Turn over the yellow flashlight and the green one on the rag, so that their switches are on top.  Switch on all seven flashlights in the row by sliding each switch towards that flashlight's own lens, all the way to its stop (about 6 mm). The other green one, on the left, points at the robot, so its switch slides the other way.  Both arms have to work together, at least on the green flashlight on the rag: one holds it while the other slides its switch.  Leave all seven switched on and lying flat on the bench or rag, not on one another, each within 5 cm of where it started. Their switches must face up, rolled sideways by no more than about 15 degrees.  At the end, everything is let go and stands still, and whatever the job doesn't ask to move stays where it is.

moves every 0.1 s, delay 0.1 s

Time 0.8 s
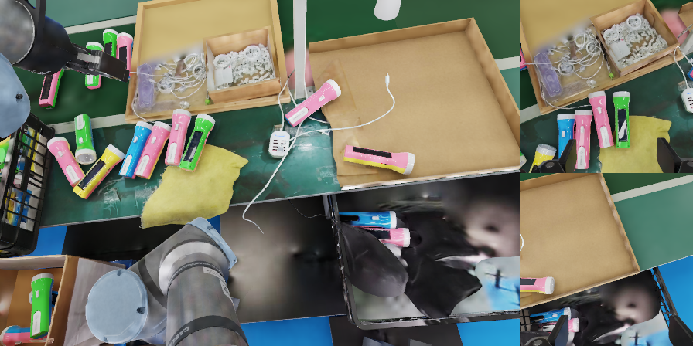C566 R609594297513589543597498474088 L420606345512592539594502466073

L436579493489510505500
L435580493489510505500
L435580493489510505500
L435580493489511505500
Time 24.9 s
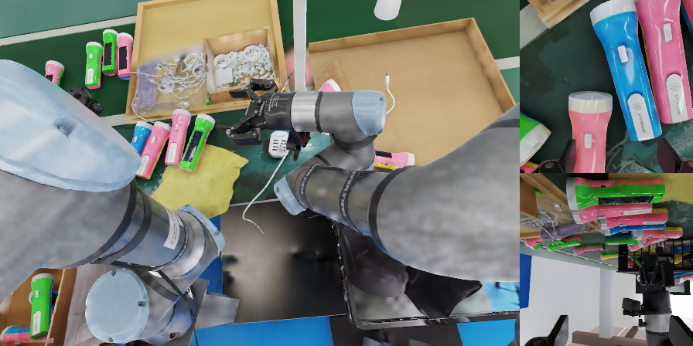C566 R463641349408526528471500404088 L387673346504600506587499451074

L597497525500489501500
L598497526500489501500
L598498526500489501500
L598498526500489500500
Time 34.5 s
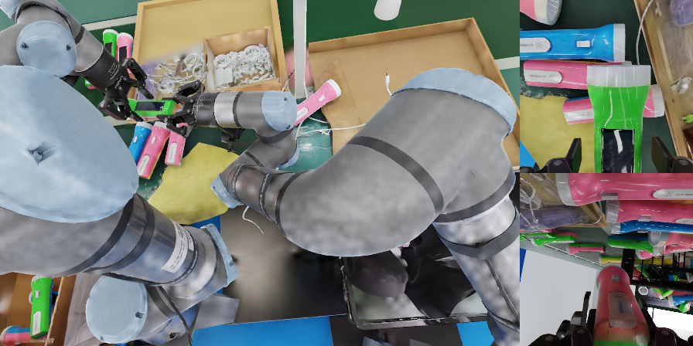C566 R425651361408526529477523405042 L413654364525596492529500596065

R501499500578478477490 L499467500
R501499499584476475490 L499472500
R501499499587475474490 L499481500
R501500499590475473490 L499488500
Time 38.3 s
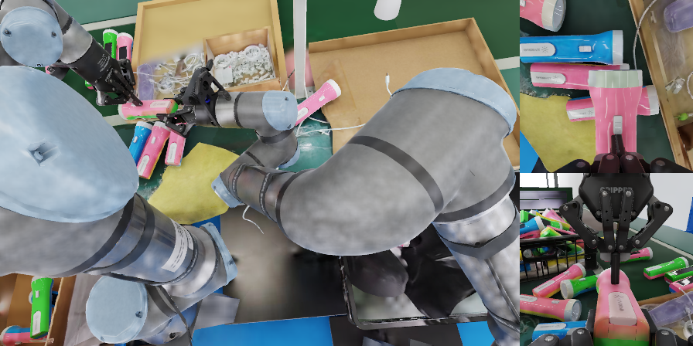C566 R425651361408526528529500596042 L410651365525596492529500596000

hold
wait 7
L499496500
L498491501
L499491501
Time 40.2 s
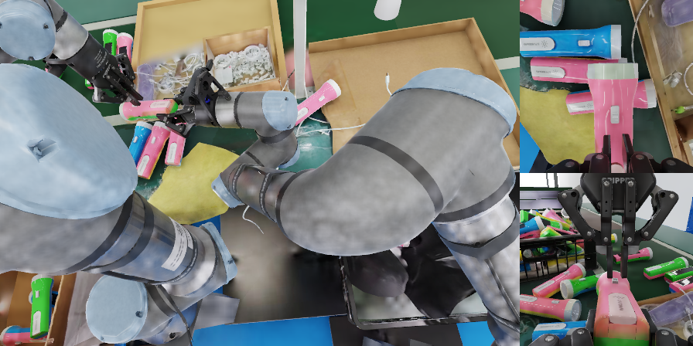C566 R425651361408526528529500596042 L411648365529595491529500596029

L503499499499500498533
L503502499499500499522
L503505499499500499522
L505512498500500500510
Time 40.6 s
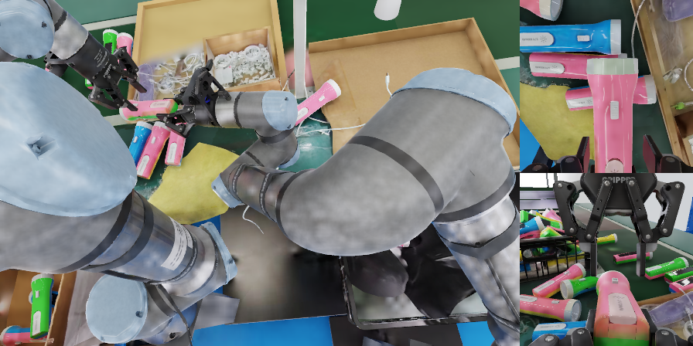C566 R425651361408526528529500596042 L412648365530595491529500596060

L506519497
L508525496
L509528495
L508525496
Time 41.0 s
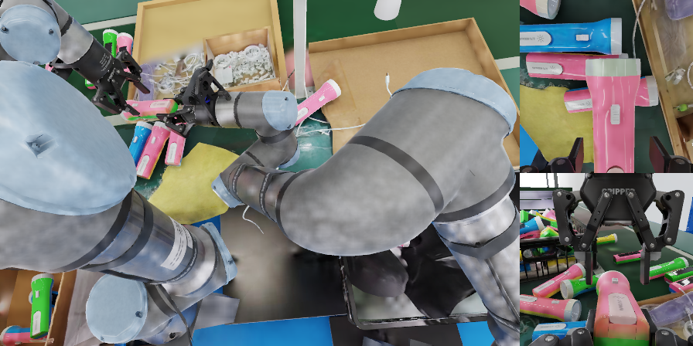C566 R425651361408526528529500596042 L413652365530595491529500596062

L507521496
L506515497
L504509498
L503505499499499499460
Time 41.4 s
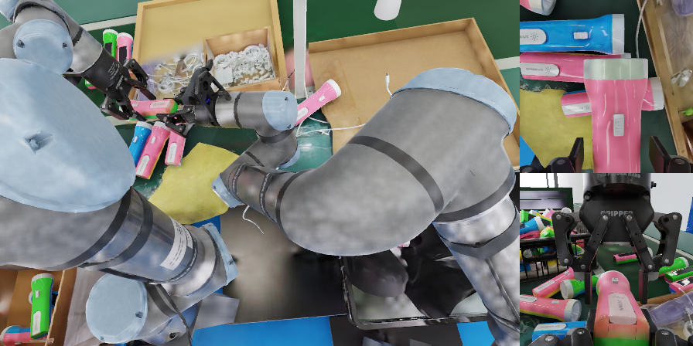C566 R425651361408526528529500596042 L414657364530595491529500596061

L502503499499500499460
L502502499499500500460
L501501499
L501501499500500500466
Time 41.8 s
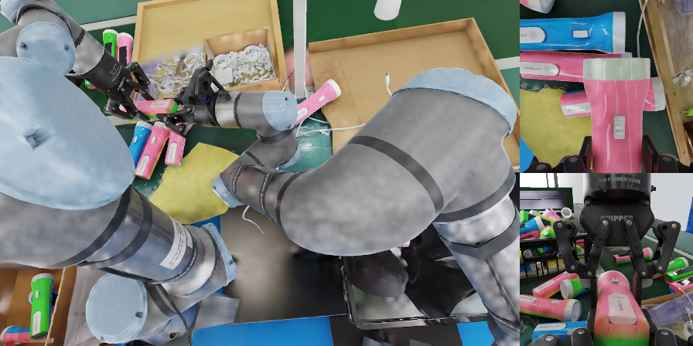C566 R425651361408526528529500596042 L415658364530595491529500596042

L501500500500500500471
R500499500500500500540 L501500500500500500471
R500499500500500500540 L501500500500500500471
R500499500500500500540
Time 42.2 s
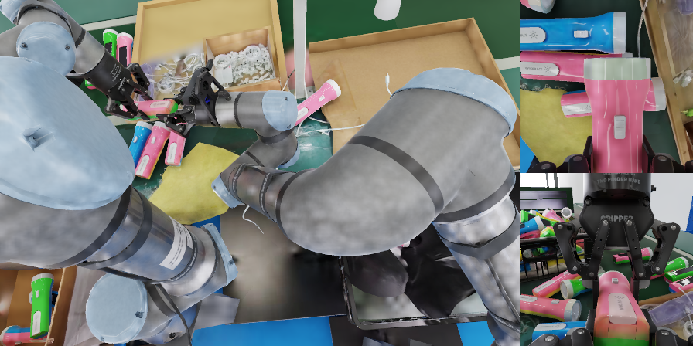C566 R425651361408526528529500596045 L415658364530595490529500596042

R500499500500500500540
R505499498500500500540
R509498497500500500523
R522495493500500500508 L501501499501503500490
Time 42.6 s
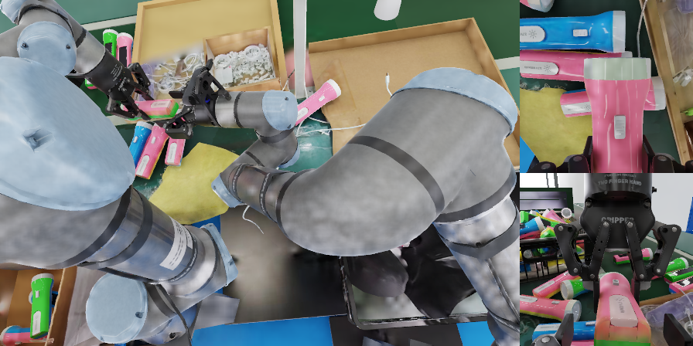C566 R425651361408526528529500596082 L415658364530595490529500596042

R535492490501500500507 L502502499502505500490
R552487486 L507505497504514502490
R566484482 L510508497506522503490
R576481478 L516511495508533505490
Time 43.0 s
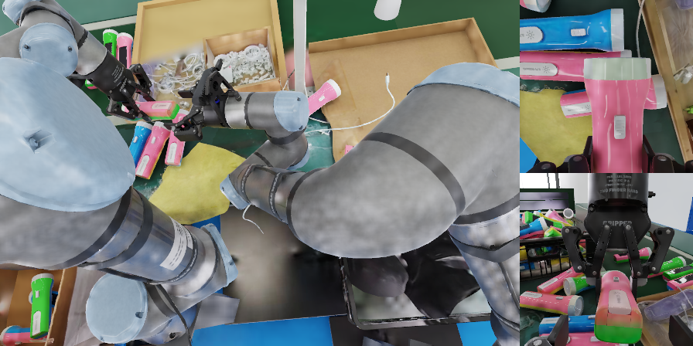C566 R436648357408526528529500596088 L416659363529595490538498592042

R582480476 L520514494510542506490
R578481477 L523516493512548506490
R572483479 L525517492513552507490
R557487484 L526518492514554507490
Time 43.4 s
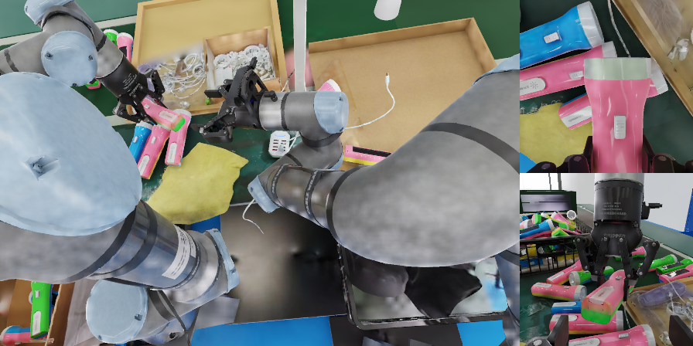C566 R452644352408526528529500596088 L421662362521597489565494575042

R543490488 L527518492514555507490
R528494492 L527519492514556507490
R517496495 L528519492514556508490
R509498498 L528519492514556508490
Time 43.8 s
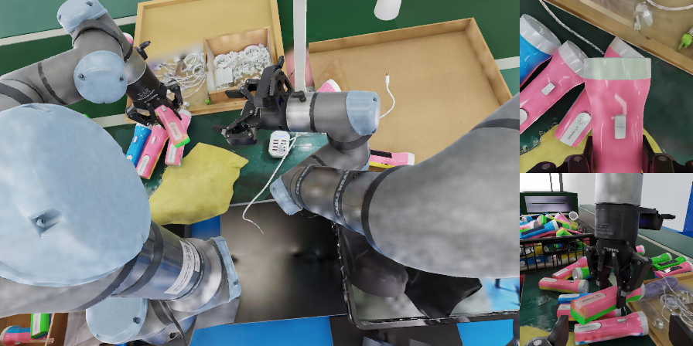C566 R462641349408526528529500596088 L428667360512599493592492537042

R505499499 L528518492514556508490
R503500500 L525517493513551507490
R502500500 L523515494512547506490
L517511495510536505490
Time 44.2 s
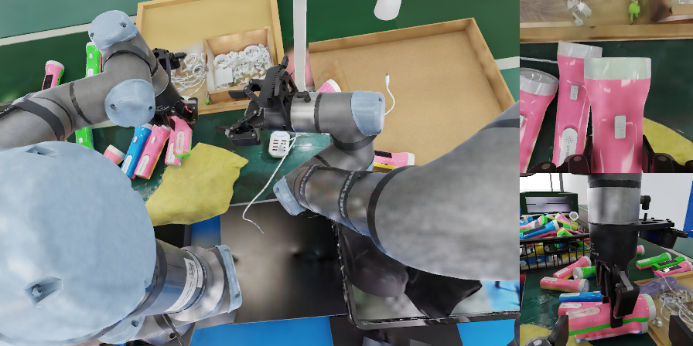C566 R463641349408526528529500596088 L434672358504600501600496493042

L513508496507528504490
L508505498505518502490
L505502499503511501490
L503501500502506501490
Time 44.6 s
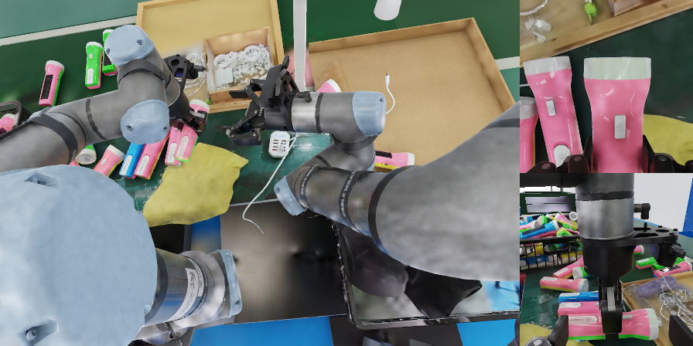C566 R463641349408526528529500596088 L437674357502600506596499471042

hold
hold
hold
hold
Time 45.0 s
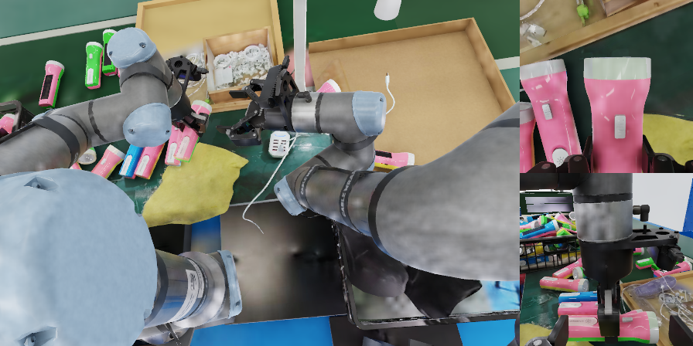C566 R463641349408526528529500596088 L438674357502600506595500469042

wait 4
L500510500
L500521500500499499490
L500535500
L500546500
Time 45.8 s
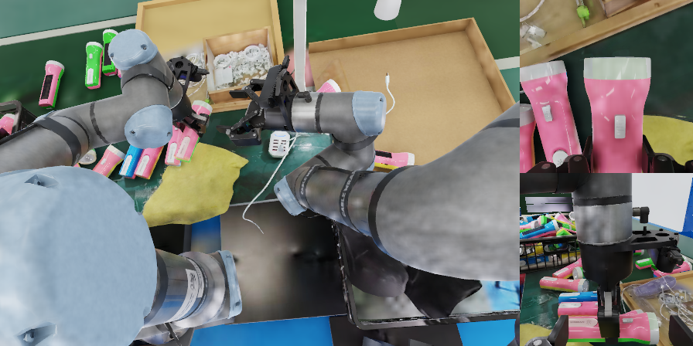C566 R463641349408526528529500596088 L438678357502600507595500469042

L500545500
L500542499
L500532499
L500523499
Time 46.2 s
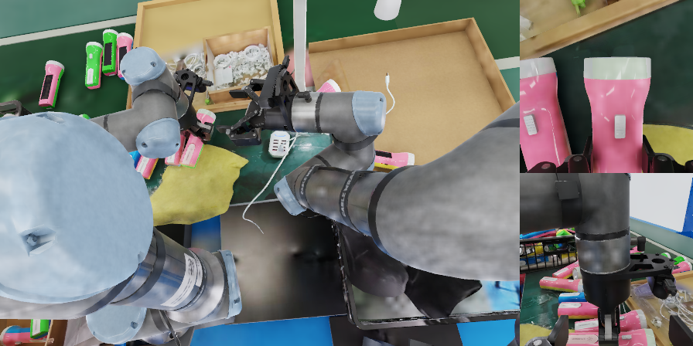C566 R463641349408526528529500596088 L438687357503600507595500469042

L500515499
L500509499
L499505500500499500514
L499503500500499500512
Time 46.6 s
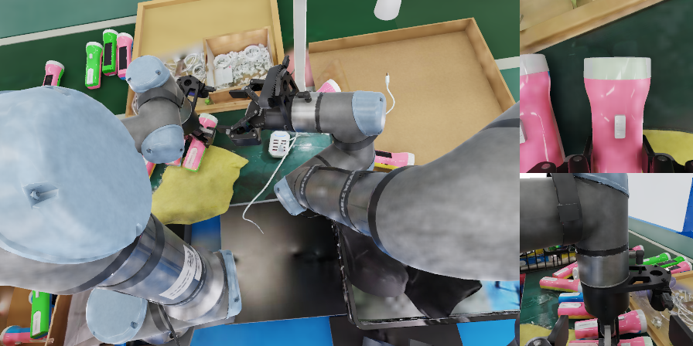C566 R463641349408526528529500596088 L438690357503600507595500469042

L499502500500499500512
L500501500500500500512
L500501499500500500509
hold
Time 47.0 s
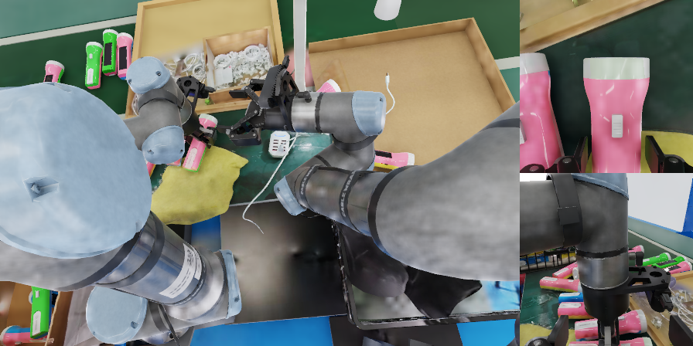C566 R463641349408526528529500596088 L437690357503600507595500470054

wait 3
L500490500
L500481501
L499461501500501500500
L499443503500502500500
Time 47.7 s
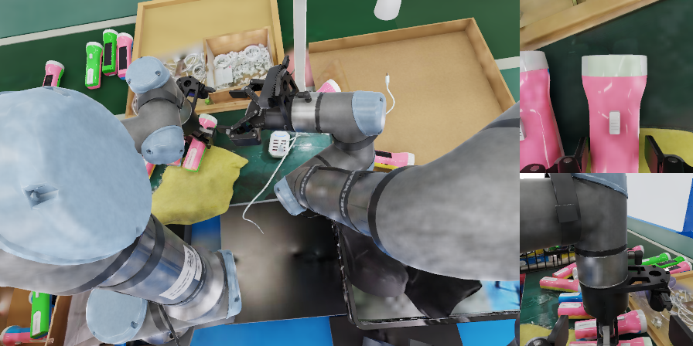C566 R463641349408526528529500596088 L438688357503600507595500469054

L494448507500514501519
L490457511500525502519
L485474516501538503519
L482487519501546504519
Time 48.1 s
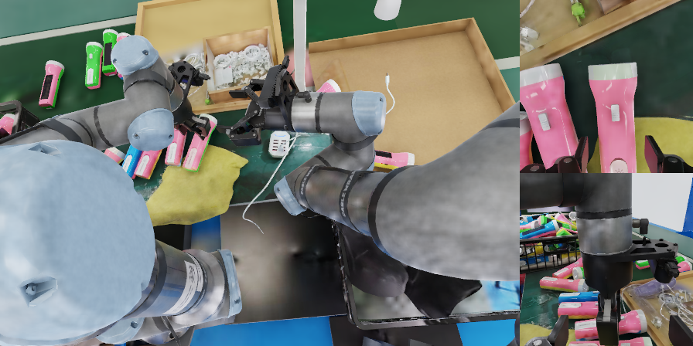C566 R463641349408526528529500596088 L436677358503600507590501457067

L480495522501552504506
L478500523501554505500
L478503524500556505500
L477504524500556505500
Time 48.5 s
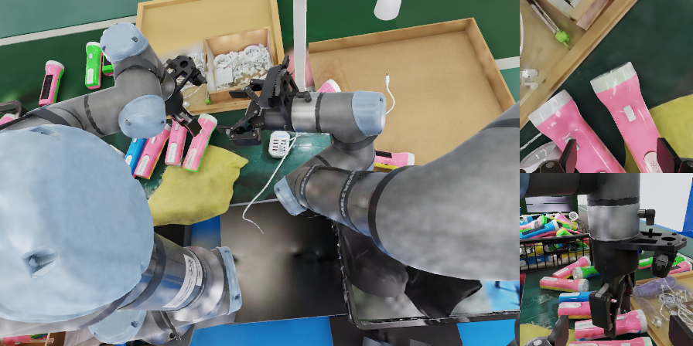C566 R463641349408526528529500596088 L431675363502600507564504423073

L477504525501556504500
L477505524501556504500
L479504522501551504500
L482504520501546504500
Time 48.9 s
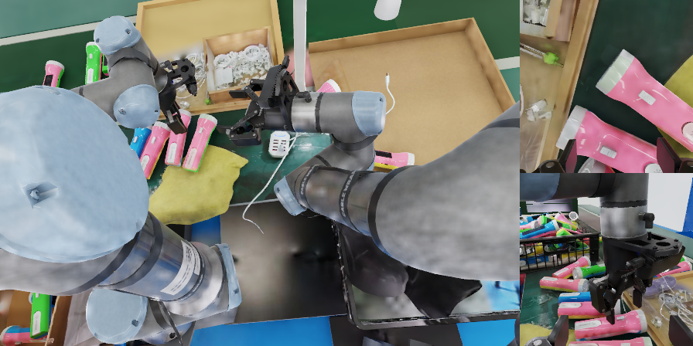C566 R463641349408526528529500596088 L426677369501600506522506403073

L486503516500536503500
L489502513500527502500
L493501509500518501500
L495500505500511501500
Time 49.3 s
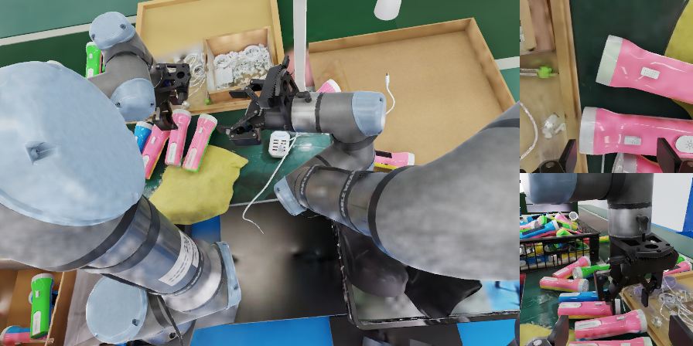C566 R463641349408526528529500596088 L423677373501600506492506401073

L498500503500506500500
hold
hold
hold
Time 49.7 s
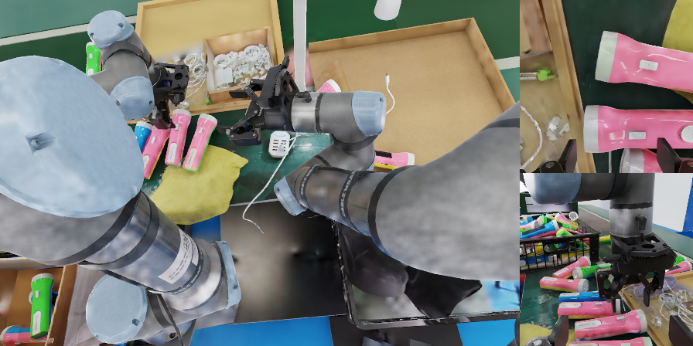C566 R463641349408526528529500596088 L422677373501600506488506401073

hold
L499505501
L499510501
L499515501
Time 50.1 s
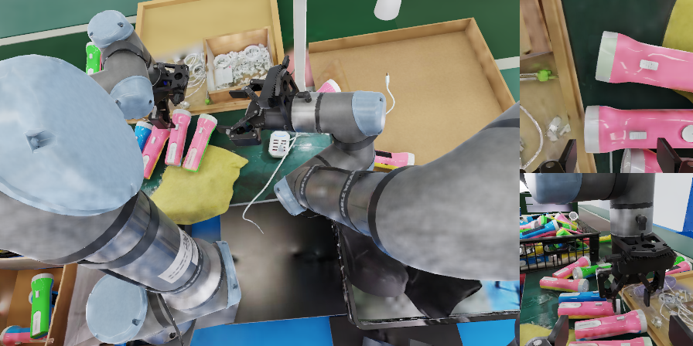C566 R463641349408526528529500596088 L422678374501600506488506401073

L499520501
L500519500
L500517500
L500511499
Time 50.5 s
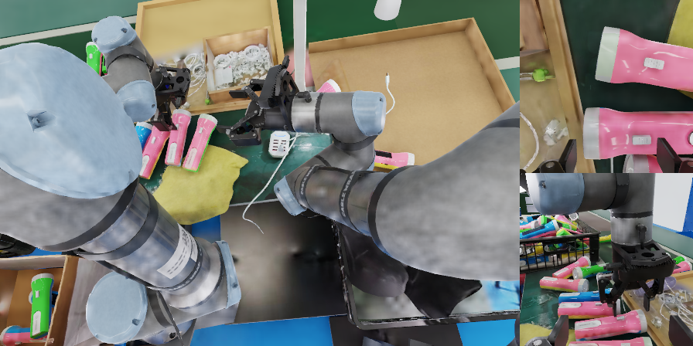C566 R463641349408526528529500596088 L422682374501600506488506401073

L500507499
L500504499
L500502499
hold
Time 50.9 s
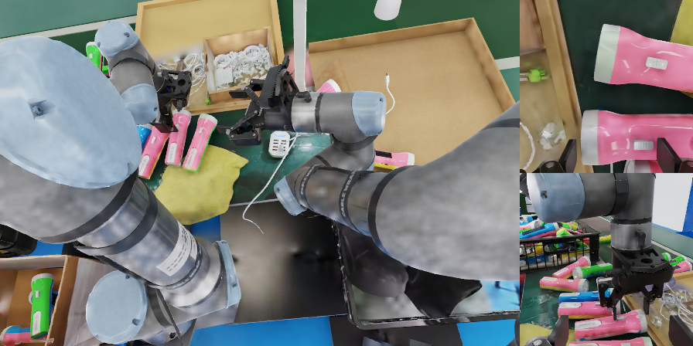C566 R463641349408526528529500596088 L422684374501600506488506401073

hold
hold
hold
L500500500499499501480
L500499500499500501480
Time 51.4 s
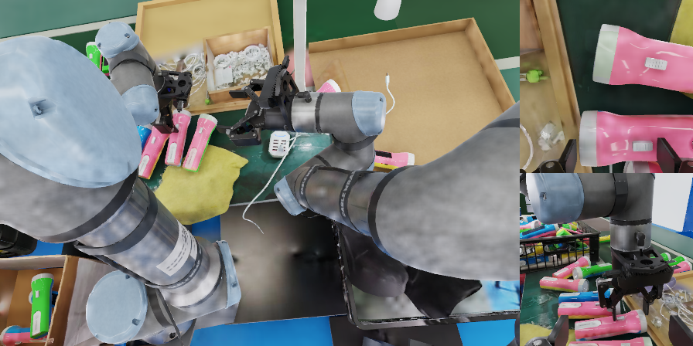C566 R463641349408526528529500596088 L422684374501600506488506401073

L500499500499500500480
hold
L500500500500500500493
hold
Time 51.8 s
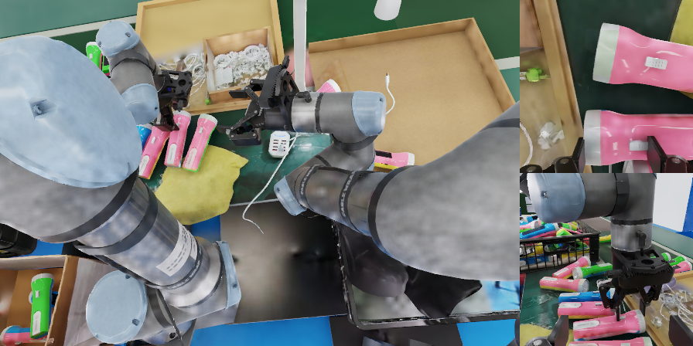C566 R463641349408526528529500596088 L422684374501600505489506401058

hold
L500500501500500500516
L500500501500500500516
L500494500500500500516
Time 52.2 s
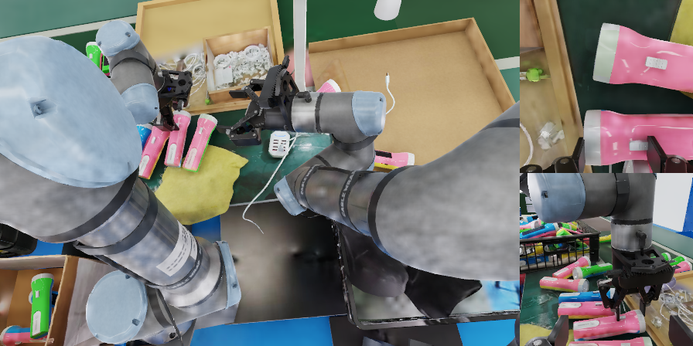C566 R463641349408526528529500596088 L422684374501600506489506401057

L500488500500500500516
L494480496501503500506
L487473492501506500500
L470478481502513500500
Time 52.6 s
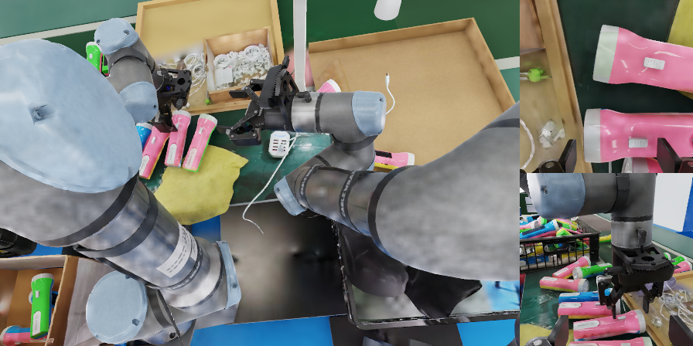C566 R463641349408526528529500596088 L421681373501600506487506401073

L455484472502519500500
L455491471502519500500
L459496473501517500500
L471498480501512500500
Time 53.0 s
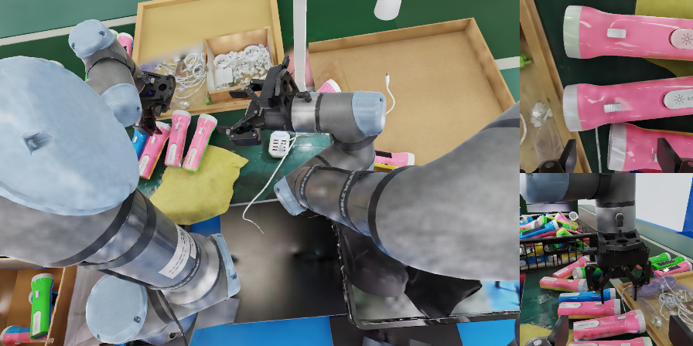C566 R463641349408526528529500596088 L412677368502600507473507404073

L482499487500508500500
L490499493500504500500
L495499496
L498499498
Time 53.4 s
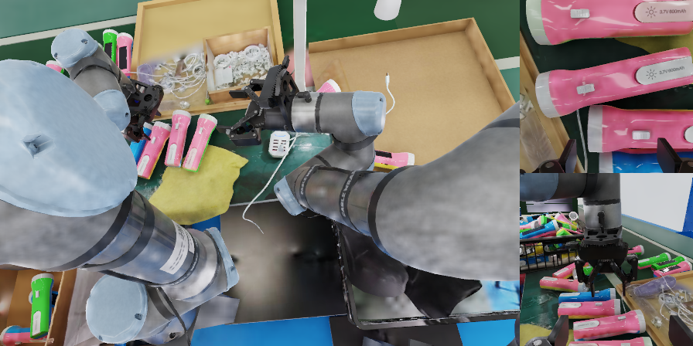C566 R463641349408526528529500596088 L408677365502600507467508406073

hold
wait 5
L500506501
L500511501
L500517501
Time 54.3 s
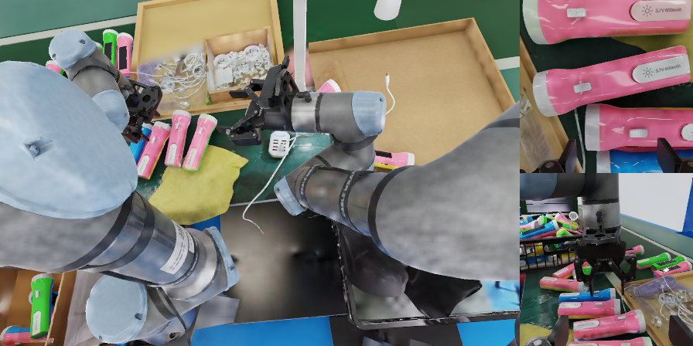C566 R463641349408526528529500596088 L407677364502600507467508406073

L500521501
L500520501
L500518501
L500512500
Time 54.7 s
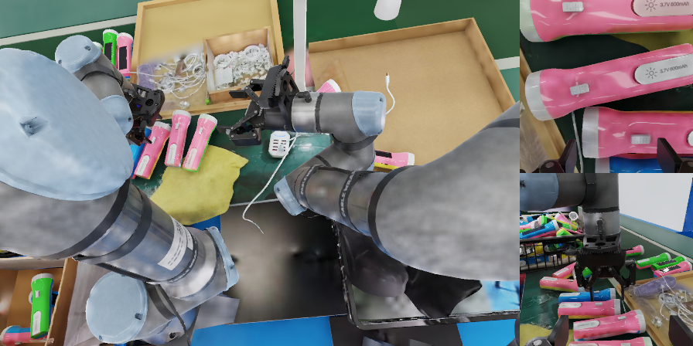C566 R463641349408526528529500596088 L407682365502600507467508406073

L500508500
L500505500
L500503500
hold
